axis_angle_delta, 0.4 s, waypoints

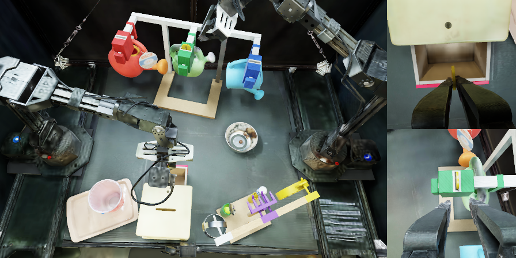R 227 -25 364, 14 63 -77, 98 -21 0, 20. L -98 67 146, -21 1 -98, 3 100 0, 3. Camera -317 -1 840, 45 -1 -89, 2 -100 2

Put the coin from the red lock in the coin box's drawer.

right rotation: -0.36 0.69 -0.63 0.1; gripper: 2.0
left position: -0.5 0.0 -2.1; rotation: 0.12 -0.15 0.98 0.1; gripper: 0.0
